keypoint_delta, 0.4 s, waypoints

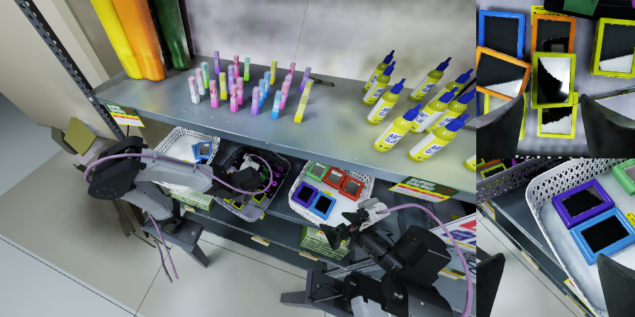R 297 549 191, -37 34 86, 92 0 40, 87. L 14 663 339, 31 80 52, 85 1 -53, 52. Camera 700, 0 79 62, 100 0 0

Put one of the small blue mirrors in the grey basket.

R500509500496499496494501500 L491474504498496505514498496
